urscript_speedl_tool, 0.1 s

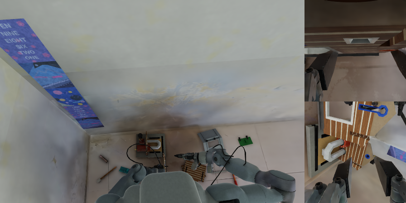R 159 1370 219, -88 46 15, -48 -83 -27, 32. L 80 1498 121, 59 80 7, 6 5 -100, 68. Camera 1572, -1 91 41, 100 1 0

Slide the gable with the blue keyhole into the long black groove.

speedl(in_tool([0.000, 0.000, 0.000, 0.00, 0.00, 0.00]), a=5) # right
rq_move(173) # right
speedl(in_tool([-0.035, 0.020, 0.033, -0.07, -0.17, 0.02]), a=5) # left
rq_move(187) # left
